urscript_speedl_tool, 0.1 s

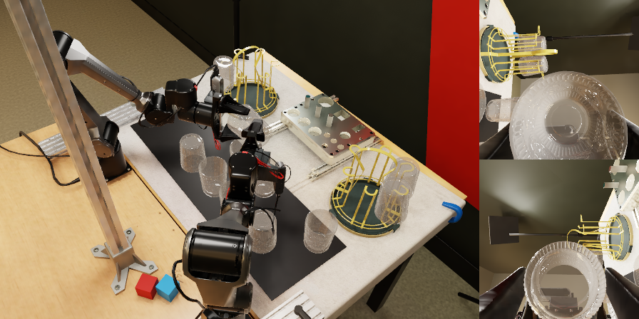R 45 734 758, 23 -1 97, 1 100 1, 75. L 13 733 800, 94 1 -33, 1 -100 0, 75. Camera 969, 0 74 68, 100 0 0

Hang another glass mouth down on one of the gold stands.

speedl(in_tool([0.000, 0.000, 0.000, 0.00, 0.00, 0.00]), a=5) # right
rq_move(169) # right
speedl(in_tool([0.000, 0.000, 0.000, 0.00, 0.00, 0.00]), a=5) # left
rq_move(168) # left
